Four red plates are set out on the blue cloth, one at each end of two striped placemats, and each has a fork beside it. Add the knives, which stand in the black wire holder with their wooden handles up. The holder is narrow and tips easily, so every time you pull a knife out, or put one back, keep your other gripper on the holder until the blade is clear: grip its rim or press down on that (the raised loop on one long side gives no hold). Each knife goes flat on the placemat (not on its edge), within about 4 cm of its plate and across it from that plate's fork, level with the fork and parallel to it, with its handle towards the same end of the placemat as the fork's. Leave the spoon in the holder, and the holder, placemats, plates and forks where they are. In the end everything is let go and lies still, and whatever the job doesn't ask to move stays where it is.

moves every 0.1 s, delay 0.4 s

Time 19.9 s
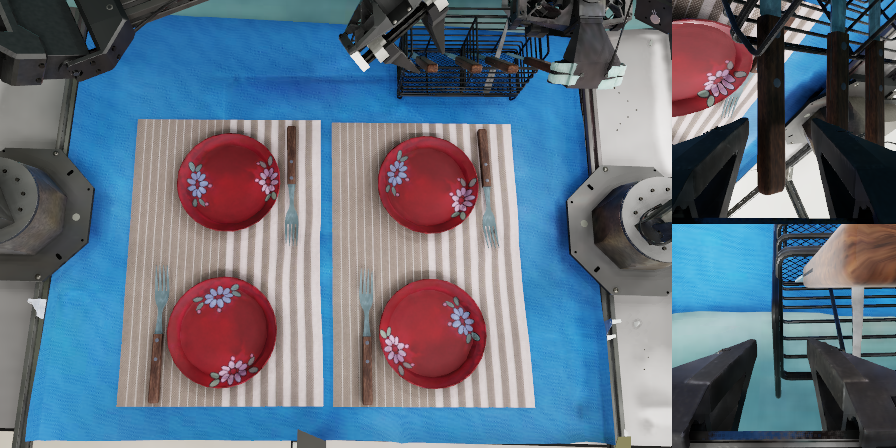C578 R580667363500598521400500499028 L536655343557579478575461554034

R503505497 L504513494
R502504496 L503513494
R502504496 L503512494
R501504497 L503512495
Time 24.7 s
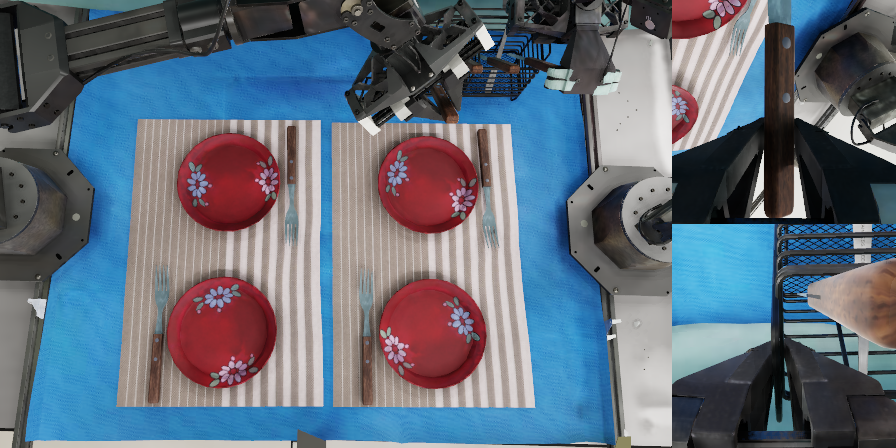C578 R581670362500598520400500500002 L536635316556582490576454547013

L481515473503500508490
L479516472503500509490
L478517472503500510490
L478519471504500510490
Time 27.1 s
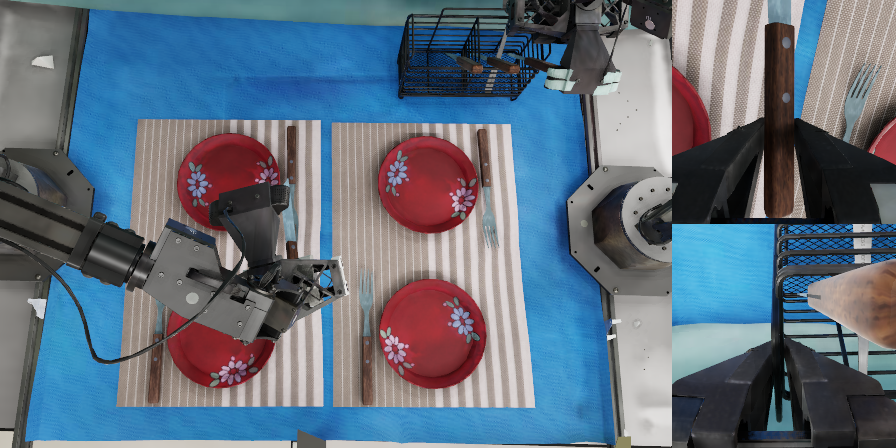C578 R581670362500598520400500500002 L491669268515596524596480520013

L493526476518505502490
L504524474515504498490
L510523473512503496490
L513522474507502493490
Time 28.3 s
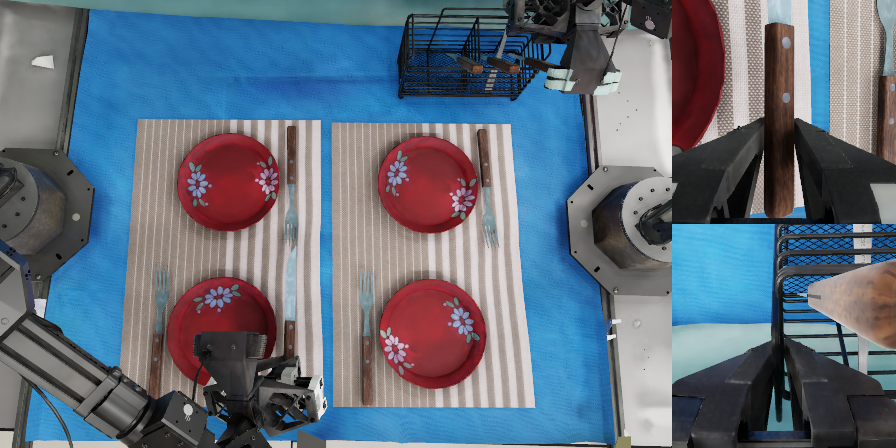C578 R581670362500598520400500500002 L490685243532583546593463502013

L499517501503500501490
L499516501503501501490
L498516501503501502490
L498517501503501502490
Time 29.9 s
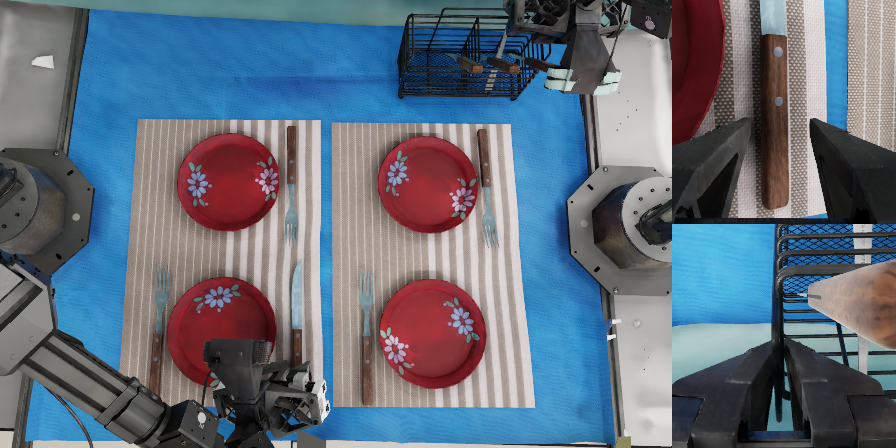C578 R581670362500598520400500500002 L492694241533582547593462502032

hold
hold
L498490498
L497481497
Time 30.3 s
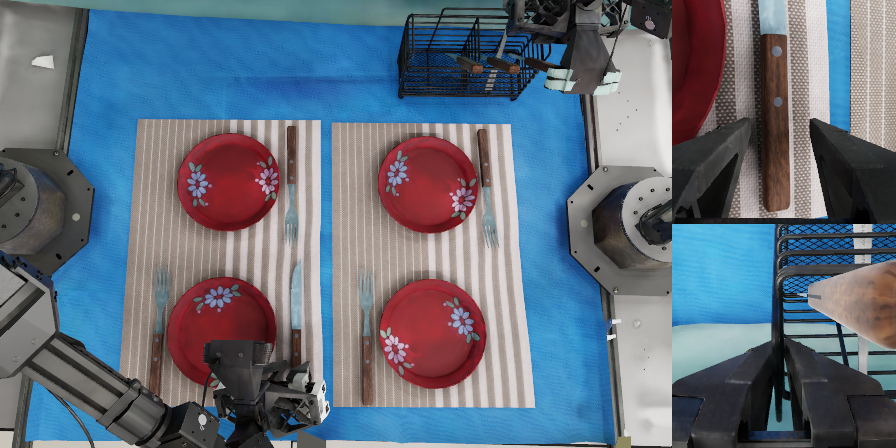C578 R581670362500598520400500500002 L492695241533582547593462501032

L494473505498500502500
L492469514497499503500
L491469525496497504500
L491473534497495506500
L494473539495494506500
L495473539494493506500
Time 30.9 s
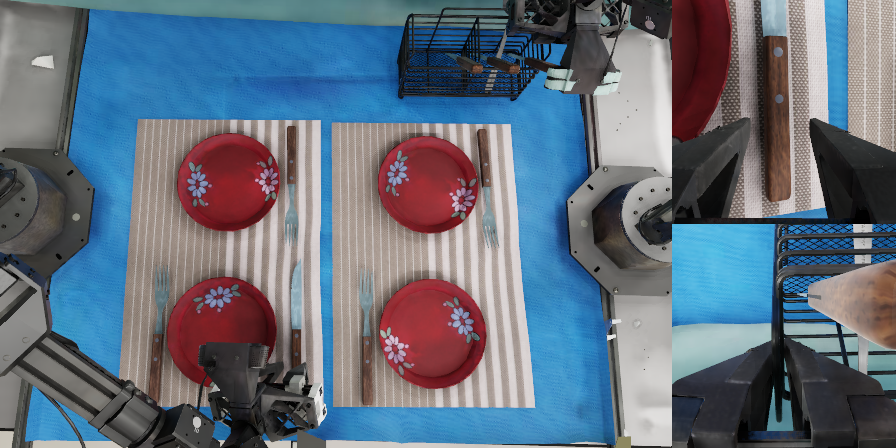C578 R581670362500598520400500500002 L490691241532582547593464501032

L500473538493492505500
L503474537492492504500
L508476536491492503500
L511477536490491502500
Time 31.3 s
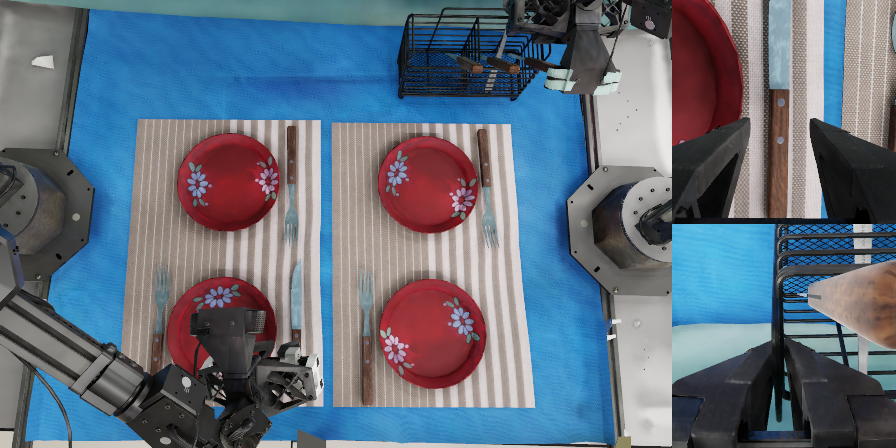C578 R581670362500598520400500500002 L488682250524586545595470506032

L515479535490491501500
L519478533489491499500
L522478532489491497500
L523478532488491496500
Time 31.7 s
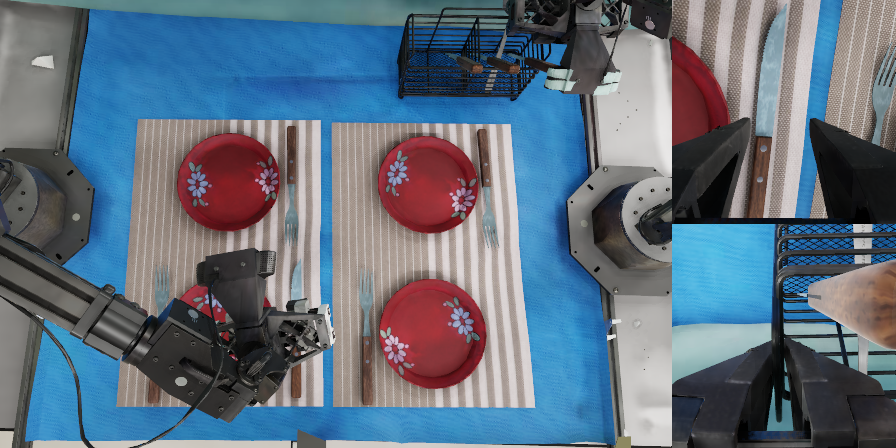C578 R581670362500598520400500500002 L489675262515591539596477517032

L524478532488492495500
L525479532489492494500
L526479532489492493500
L526480532490493493500
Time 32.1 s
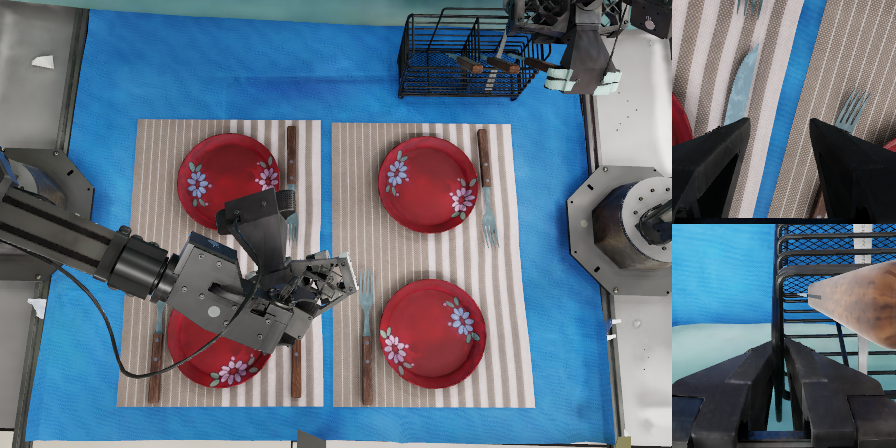C578 R581670362500598520400500500002 L495669273511595529594481529032

L525482533490493493500
L525485533490493493500
L525487534491494492500
L524488533492495492500
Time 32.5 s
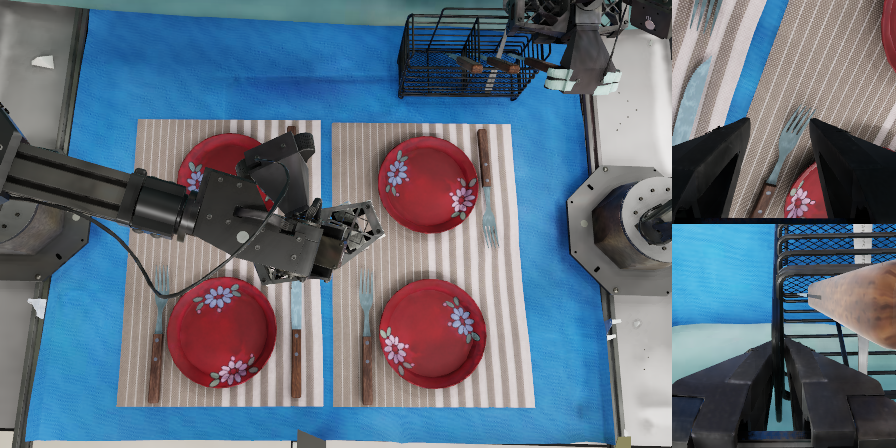C578 R581670362500598520400500500002 L503664283513597519590480539032

L524488534492495492500
L523489534492496492500
L523489535493496491500
L522488535493496490500
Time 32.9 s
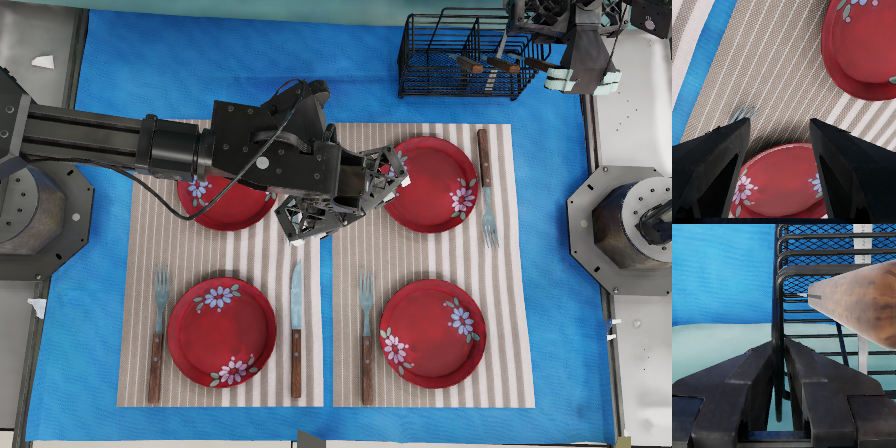C578 R581670362500598520400500500002 L511659294520598509585478548032

L522488536494497490500
L521488536494497490500
L521489536494498491500
L521488537495498490500
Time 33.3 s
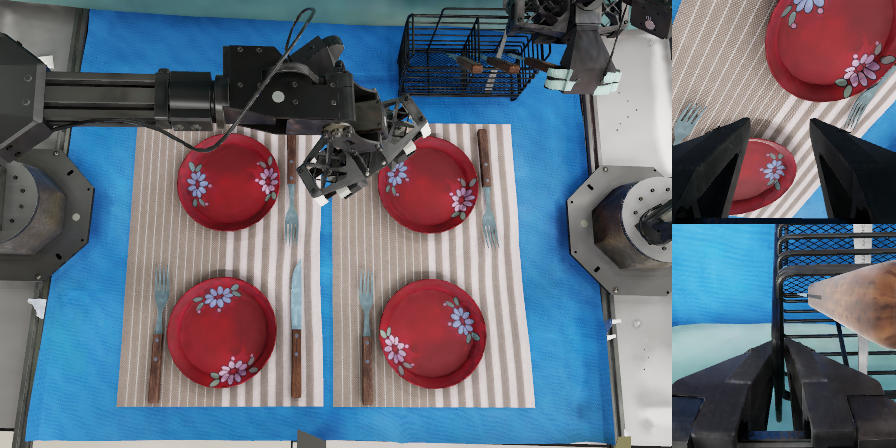C578 R581670362500598520400500500002 L519655304527596502581476553032

L520489537495499490500
L519488537495499489500
L519489536495499489500
L519488536495499489500
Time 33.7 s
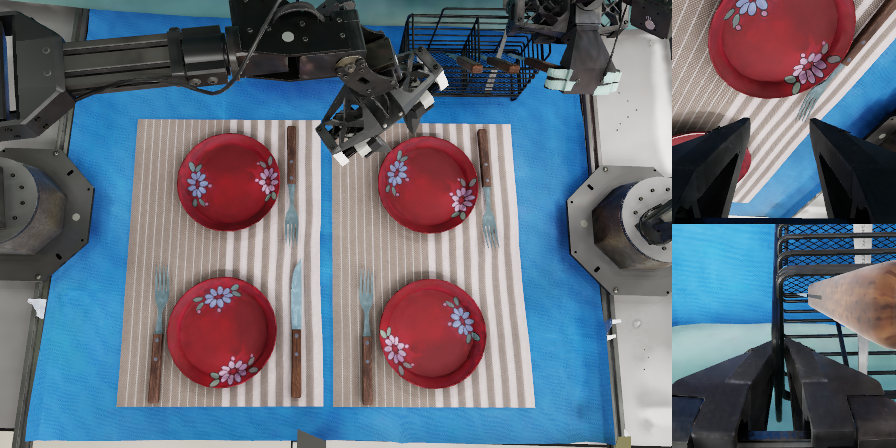C578 R581670362500598520400500500002 L526652316537593496578472557032

L519489533496500489500
L518489532496501489500
L513491522497500492500
L512492519497500492500
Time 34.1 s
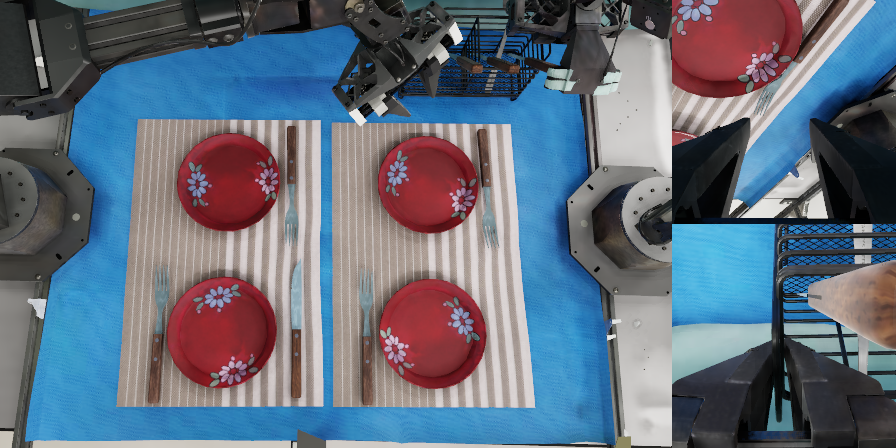C578 R581670362500598520400500500002 L532650327546588491575467558032

L512492518498501492500
L511493517498501493500
L511494516498501493500
L510494514499501493500
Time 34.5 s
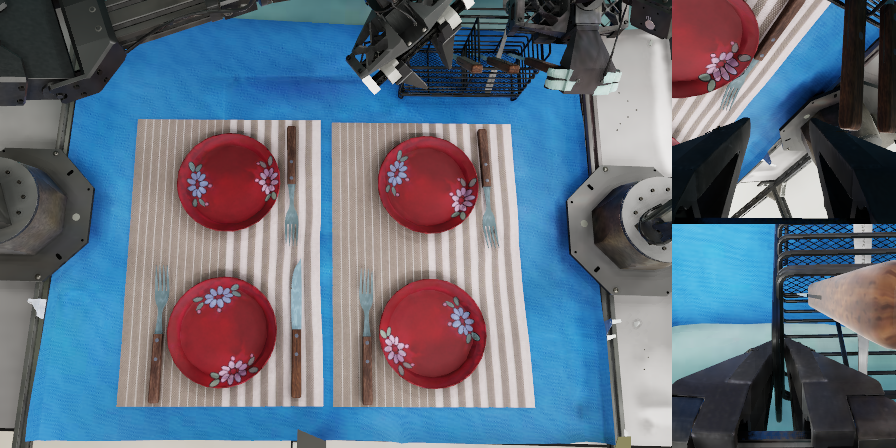C578 R581670362500598520400500500002 L537649335553584487572464559032

L509493511499500494500
L508493510499500494500
L509493509499500494500
L509494508499500494500
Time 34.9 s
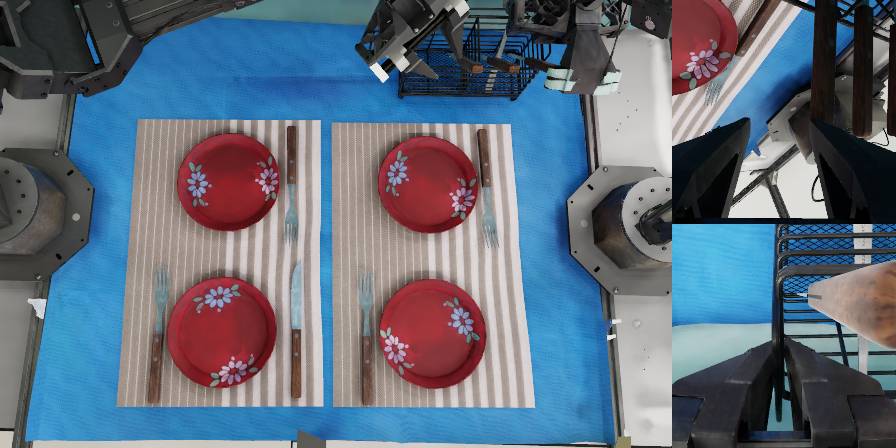C578 R581670362500598520400500500002 L540649339557580483572461558032

L509494509499500494500
L507493507500500495500
L504492508500499496500
L503491507500499497500
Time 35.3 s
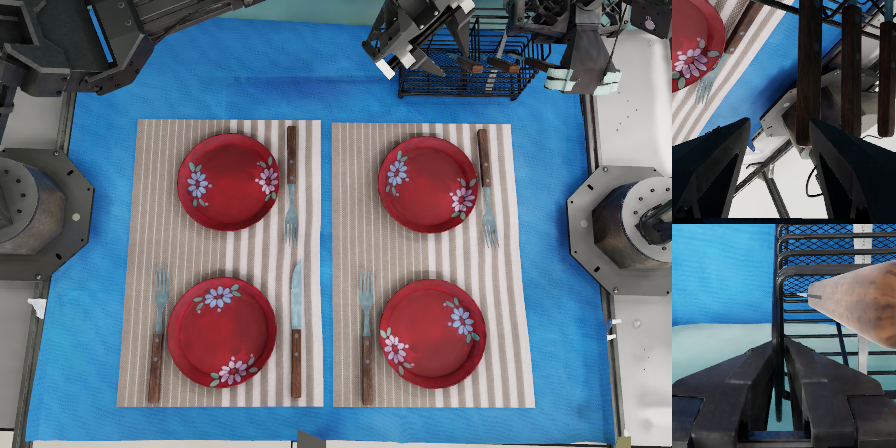C578 R581670362500598520400500500002 L543650340559578481572460557032

L502491507500499497500
L501491506500499497500
L500492506500499497500
L500492506
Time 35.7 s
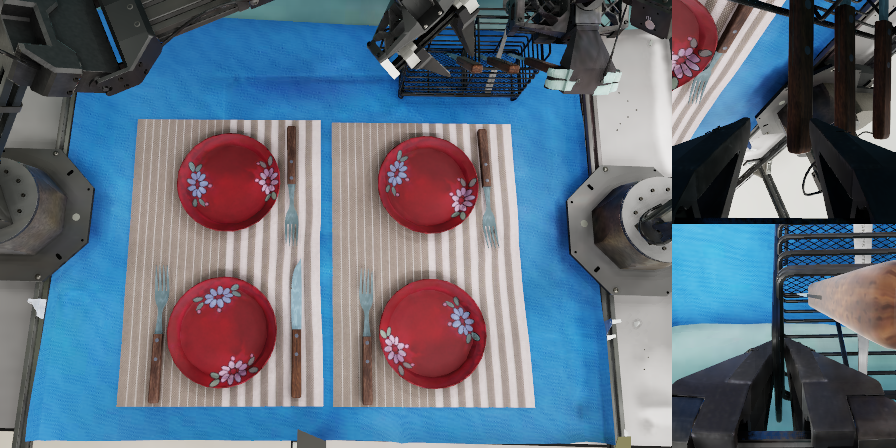C578 R581670362500598520400500500002 L545651340561577480571459557032

L500493503
L500494501
L500495500
L500495498
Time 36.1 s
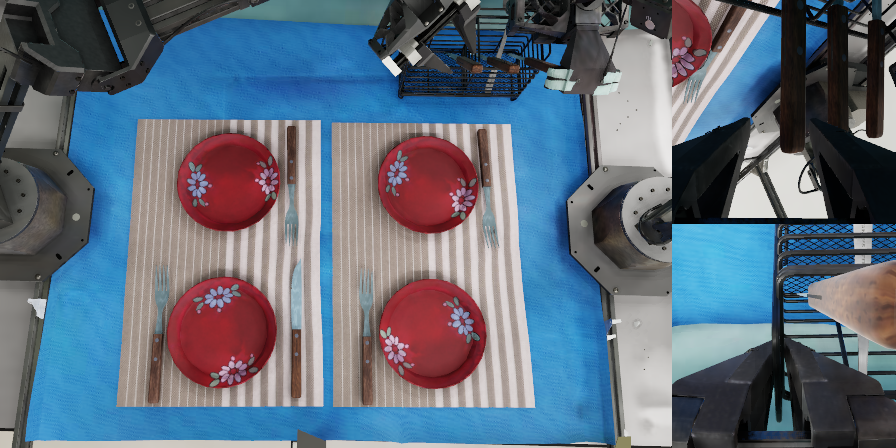C578 R581670362500598520400500500002 L545650342562576480570458557032

L500495498
L500495499
L500496499
L500497499
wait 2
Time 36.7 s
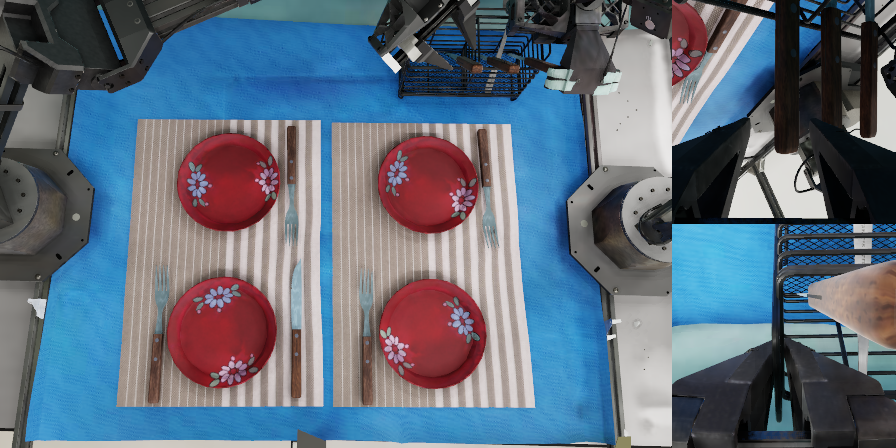C578 R581670362500598520400500500002 L545650342563575480570457557032

hold
hold
hold
L507506498
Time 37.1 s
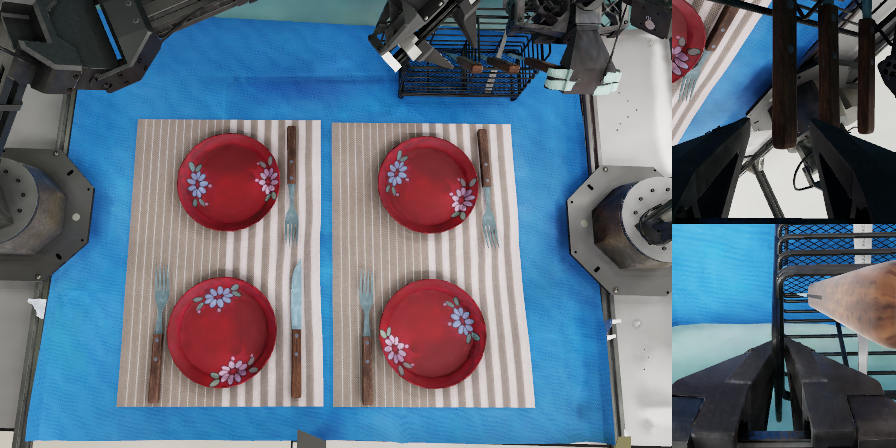C578 R581670362500598520400500500002 L545649342563575480570457557032

L514512497
L517520495
L517530492
L514529492
L512526494
L508521497
L506519497
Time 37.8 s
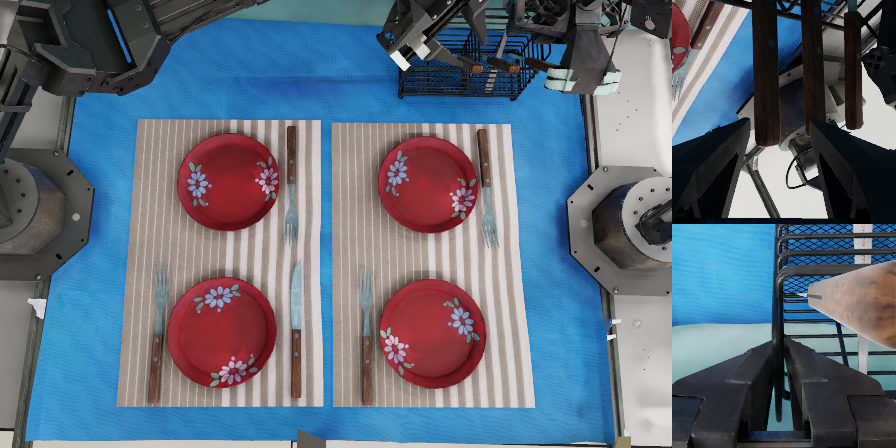C578 R581670362500598520400500500002 L549649342565574481569454557032

L504516498
L504515498
L503515497
L503515497
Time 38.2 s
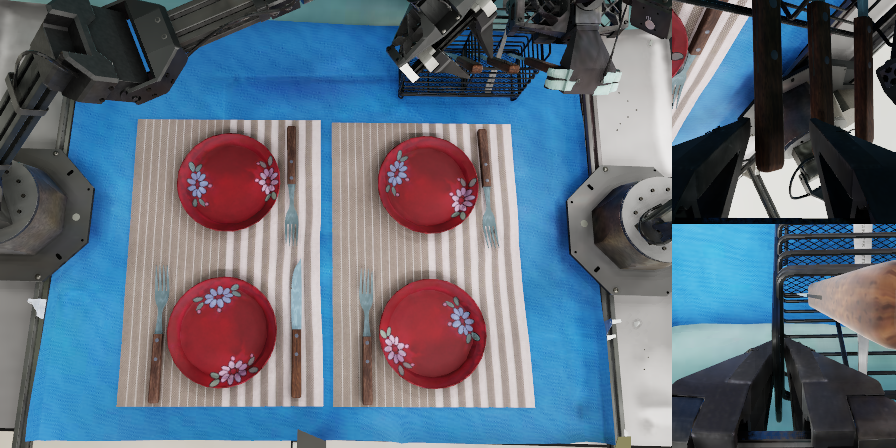C578 R581670362500598520400500500002 L552652341564574481569455556032

L503514498
L503515498
L502511497
L501506499
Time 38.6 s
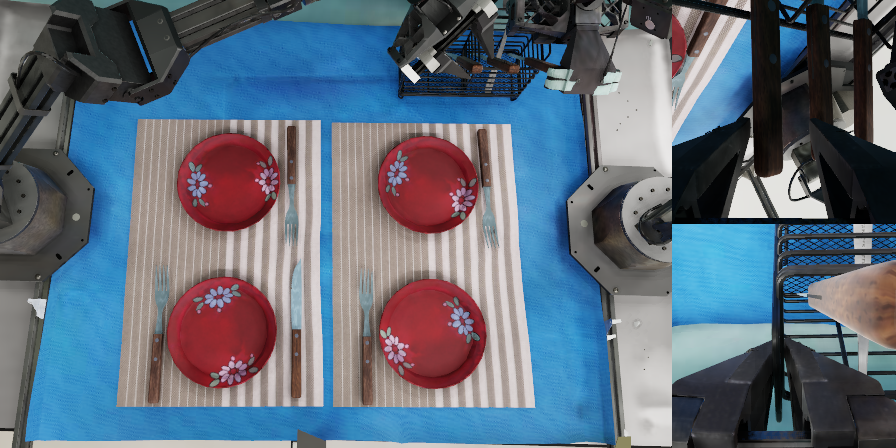C578 R581670362500598520400500500002 L552653341564574481569455556032

L500503500
hold
L500501500500500500468
L499501500500500500468
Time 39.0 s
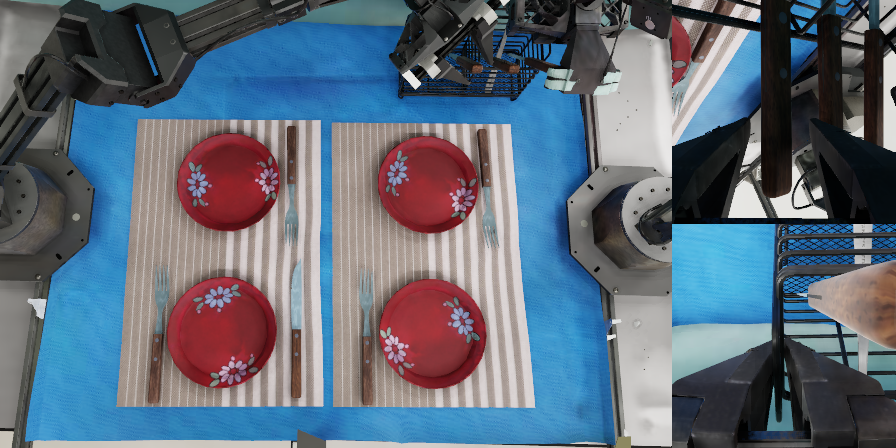C578 R581670362500598520400500500002 L553656340563575481570456557032

L499501500500500500481
L499501500500500501488
L499500500500500501488
L499500501500500501488
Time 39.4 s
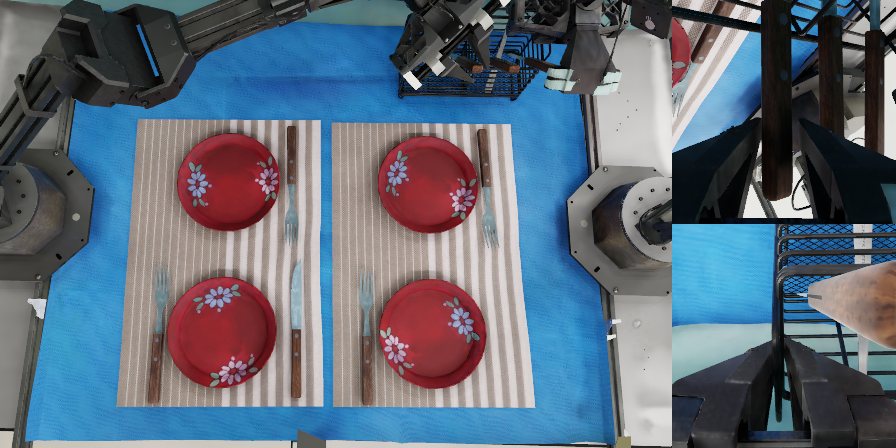C578 R581670362500598520400500500002 L553656340563575481569456557016

L498495498
L498490494
L498481486501500500490
L498470478503500499490
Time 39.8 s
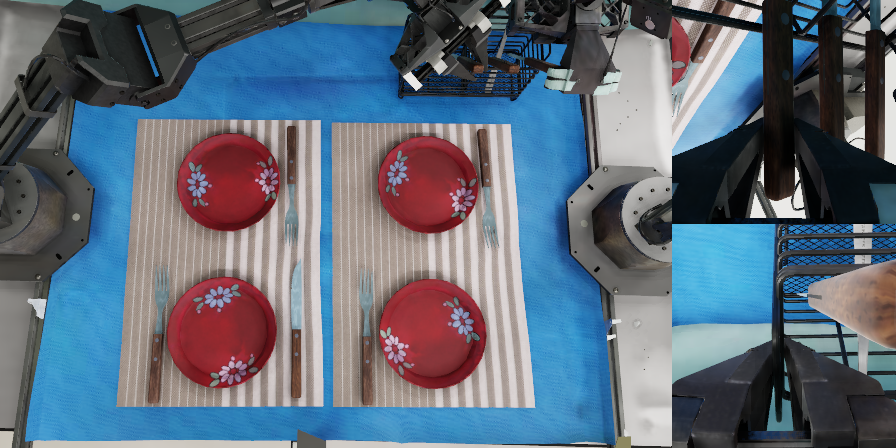C578 R581670362500598520400500500002 L553656340563575481569456557013

L498459468504501499490
L498452461506502498490
L498452458507502498490
L497453459508501497490
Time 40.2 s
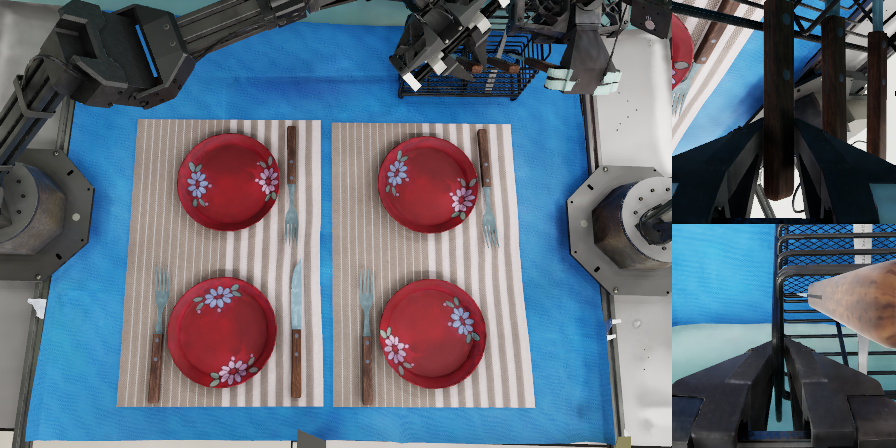C578 R581670362500598520400500500002 L552655339562576482570457557013

L497461465507500498490
L497468470507500498490
L497477481505500498490
L497481488504500498490
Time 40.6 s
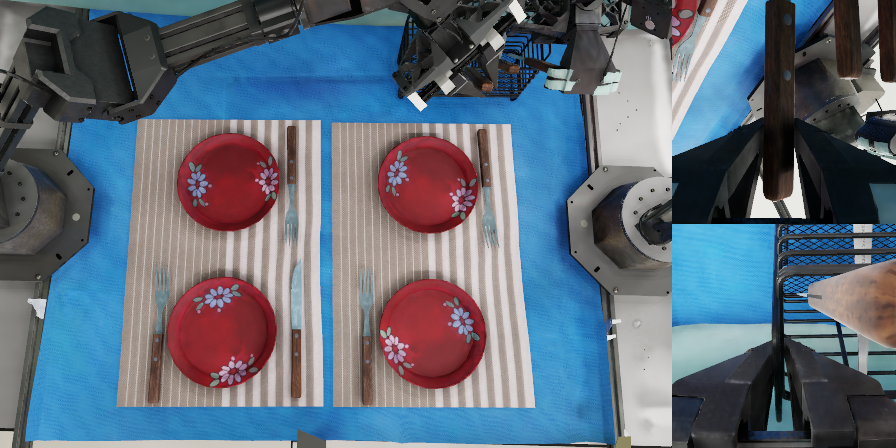C578 R581670362500598520400500500002 L552644327562577486570454554012

L497484492503500498490
L498484494503500498490
L498485494
L498486494
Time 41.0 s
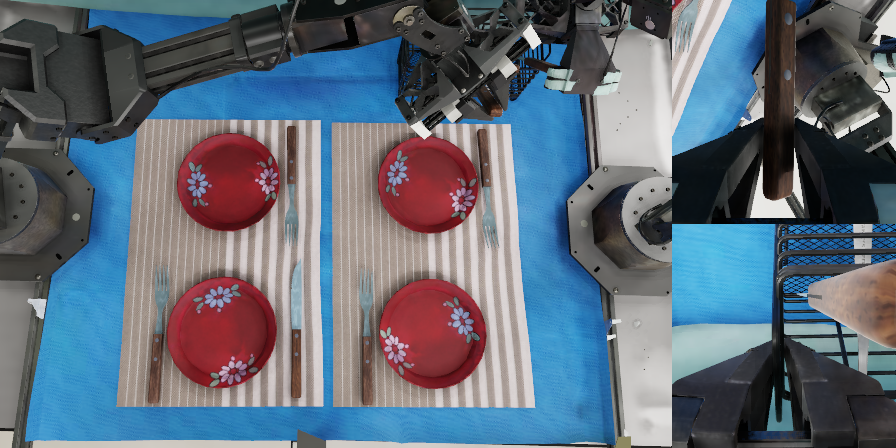C578 R581670362500598520400500500002 L551637317562578490570450551012

L498485496
L498486499
L498488499
L498488499
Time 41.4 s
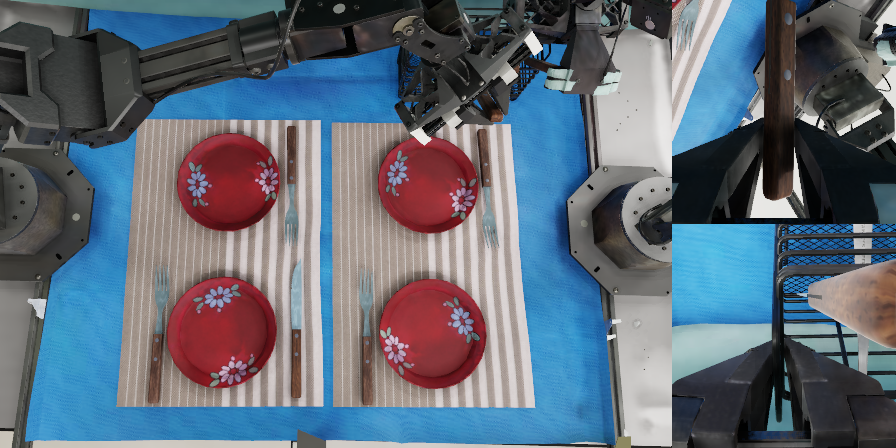C578 R581670362500598520400500500002 L551636315562578492570449550012

L499487500
L499490499
L500495499
L500495499
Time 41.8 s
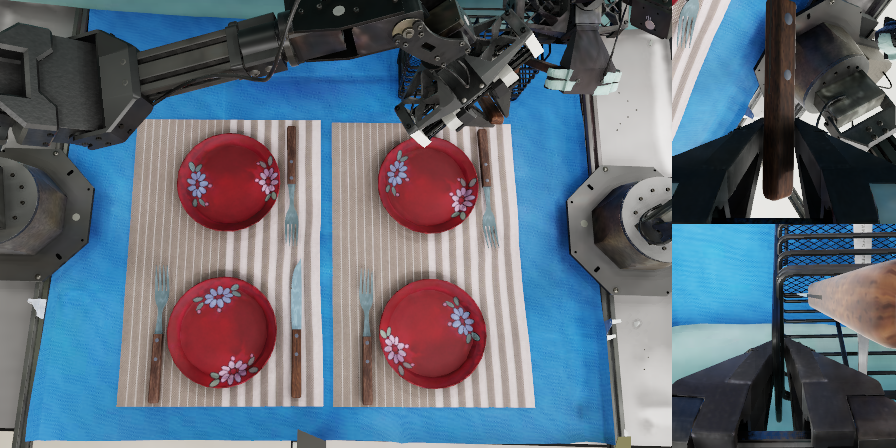C578 R581670362500598520400500500002 L551636315562578492570449549012

L500497500
hold
hold
hold
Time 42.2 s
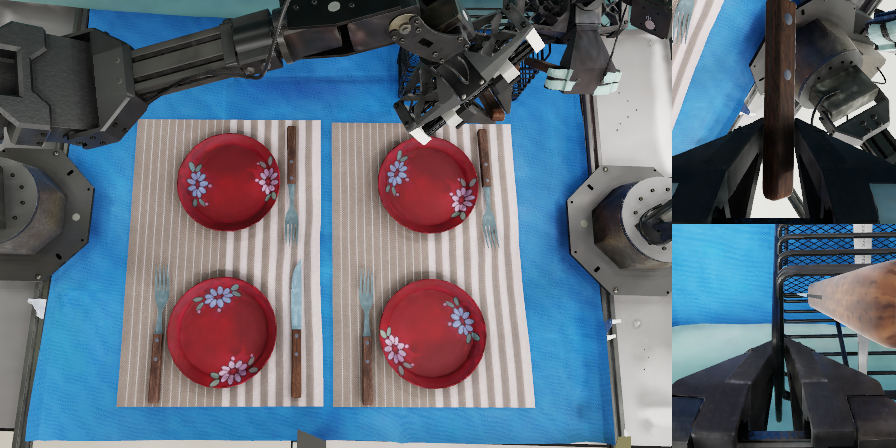C578 R581670362500598520400500500002 L551633315563577492570448549012

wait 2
L495499497502506500490
L489498495505512500490
L482499493507518501490
L479501492508520502490
L475502492508520502490
L473503493508520503490
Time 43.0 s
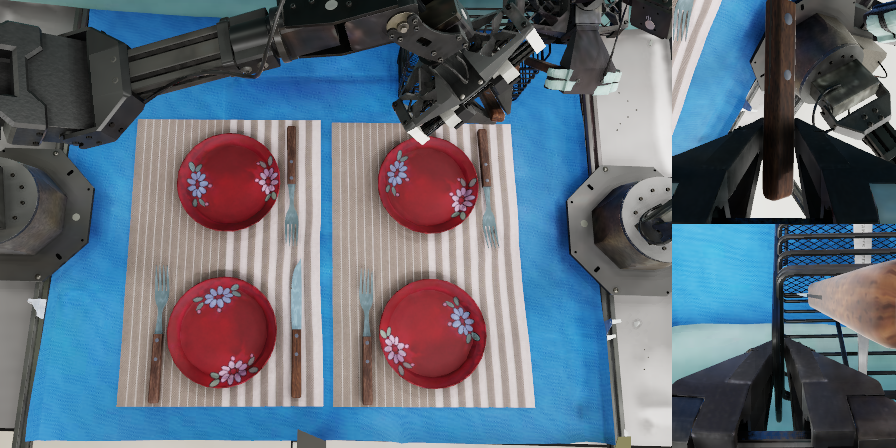C578 R581670362500598520400500500002 L550632314564577491571446545012

L472505492508520503490
L472506491507521502490
L472508491506521501490
L472509492506520501490
